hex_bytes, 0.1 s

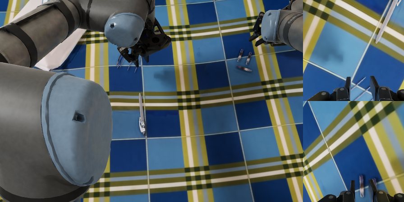R 336 791 705, -46 87 20, 80 50 -34, 24. L -26 780 613, 0 100 0, -87 0 -50, 33. Camera 844, 1 86 52, 100 -1 0

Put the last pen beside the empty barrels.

800800800800800800BB08C88337F08017FE8E0A29
